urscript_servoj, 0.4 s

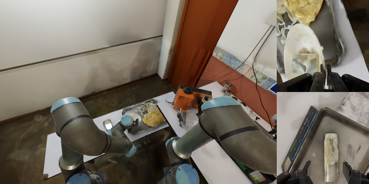R joints 2 -79 91 -102 -91 46, 155 -841 433, 0 0 -100, 73 -69 0, 64. L joints 35 -66 135 -172 -76 -138, 429 23 158, 31 -2 -95, -95 6 -31, 6. Camera -48 -41 1173, 65 -3 -76, -7 -100 -2
servoj([0.0410, -1.3706, 1.5811, -1.7857, -1.5823, 0.8104]) # right
rq_move(70) # right
servoj([0.6149, -1.1566, 2.3646, -2.9942, -1.3207, -2.4162]) # left
rq_move(239) # left

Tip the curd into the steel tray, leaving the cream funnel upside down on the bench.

rq_move(72) # right
servoj([0.7216, -1.1653, 2.1666, -2.6643, -1.4847, -2.3969]) # left
rq_move(255) # left
